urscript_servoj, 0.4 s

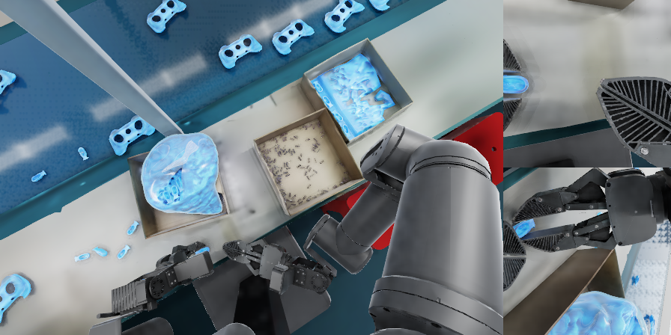R joints 133 -125 -33 -115 -14 -32 -62, 121 -79 67, 60 70 -38, 76 -65 1, 3. L joints -10 34 -82 -136 -61 76 -75, 136 9 15, -4 -30 -95, -99 13 0, 26. Camera 188 -196 701, 15 -7 -99, -49 -87 -1
servoj([2.3277, -2.1747, -0.5827, -2.0061, -0.2474, -0.5556, -1.0771]) # right
rq_move(248) # right
servoj([-0.1789, 0.6012, -1.4232, -2.3758, -1.0698, 1.3329, -1.3102]) # left
rq_move(194) # left

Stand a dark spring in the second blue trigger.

servoj([2.3627, -2.2199, -0.6123, -1.9668, -0.2345, -0.5675, -1.1039]) # right
rq_move(255) # right
servoj([-0.1850, 0.6301, -1.4218, -2.4280, -1.0980, 1.3543, -1.3527]) # left
rq_move(191) # left
